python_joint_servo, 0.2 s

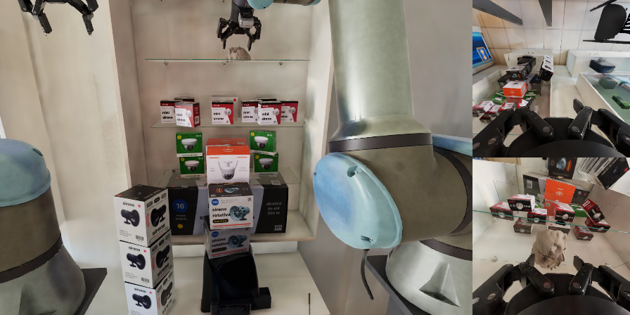R joints 101 -73 76 -137 -92 3, 739 -44 969, 67 10 -73, -13 99 1, 87. L joints 73 -126 112 -103 -83 -16, 375 362 961, 47 -1 -88, -1 100 -2, 87. Camera -329 33 856, 96 -7 -27, -7 -100 0
right.servo_j([1.756, -1.266, 1.322, -2.385, -1.611, 0.049])
right.gripper.move(0.087)
left.servo_j([1.267, -2.197, 1.955, -1.806, -1.450, -0.276])
left.gripper.move(0.087)

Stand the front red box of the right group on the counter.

right.servo_j([1.759, -1.320, 1.381, -2.410, -1.613, 0.052])
right.gripper.move(0.088)
